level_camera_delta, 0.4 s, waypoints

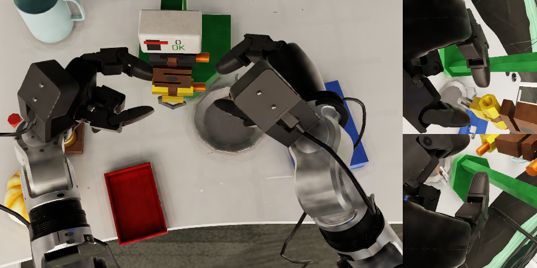R 28 559 268, -81 57 12, 4 -15 99, 32, tips 3 63 131, 1 104 127, -44 44 62. L -69 591 274, 97 22 -4, -4 -1 -100, 38, tips 15 -58 131, 14 -101 134, -33 -36 59. Camera 777, 0 94 35, 100 0 0

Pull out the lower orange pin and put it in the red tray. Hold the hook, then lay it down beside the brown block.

R476517505501499505496t500500500i500500500 L529506500500499501501t500500500i500500500
